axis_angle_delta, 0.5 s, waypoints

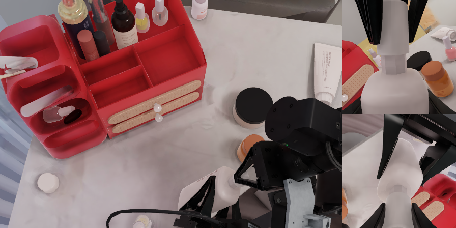R 53 -126 198, 5 53 -84, 5 84 54, 25. L 51 -89 144, 83 -56 -3, -49 -70 -51, 47. Camera -39 24 829, 34 -8 -94, -23 -97 0

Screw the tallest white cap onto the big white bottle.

right position: -0.4 0.3 -1.2; rotation: -0.01 0.58 -0.82 29.1; gripper: 0.0
left position: -0.4 -0.8 0.5; rotation: -0.59 0.25 -0.77 2.3; gripper: 0.6
